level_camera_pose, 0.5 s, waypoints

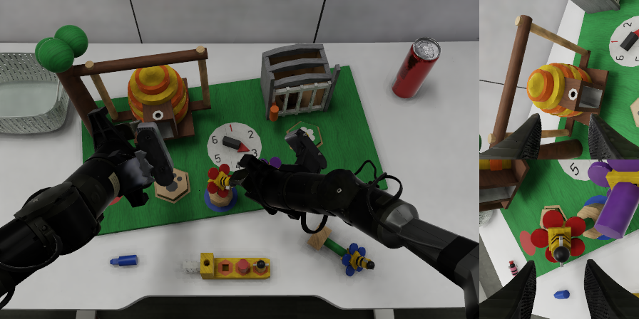R 9 741 288, -61 71 36, 60 71 -37, 35. L -150 626 318, 18 63 76, 33 69 -65, 33. Camera 889, 0 91 41, 100 0 0
R502685322439571536560571463035 L463657329518563576533569435033

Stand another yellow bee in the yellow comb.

R496693326438570534560571463034 L463657329518563576533569435034
